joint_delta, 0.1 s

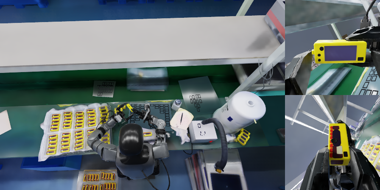R joints -28 -2 -12 2 78 65 27, 297 19 185, 37 87 33, 44 15 -88, 25. L joints -43 53 -63 18 -31 -62 2, 306 37 185, 43 -80 41, -67 -59 -45, 78. Camera -144 -36 1176, 49 -2 -87, -4 -100 0

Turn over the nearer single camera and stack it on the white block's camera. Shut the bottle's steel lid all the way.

R500500500500500500500475 L503501502497500494501501
